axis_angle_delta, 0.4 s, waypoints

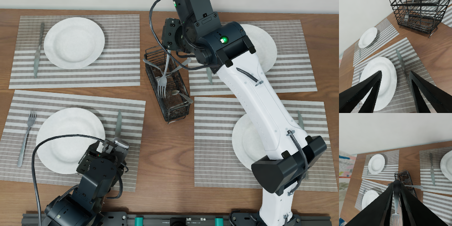R 455 31 300, 60 33 -73, 9 -93 -35, 13. L 197 202 136, 79 -4 -61, -35 -85 -40, 57. Camera 28 50 907, 34 -2 -94, 1 -100 2

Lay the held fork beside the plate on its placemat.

right position: -1.9 3.0 -3.2; rotation: 0.54 0.78 -0.30 12.0; gripper: 0.0
left position: 1.9 -2.7 2.9; rotation: 0.18 -0.91 0.38 13.1; gripper: 5.8
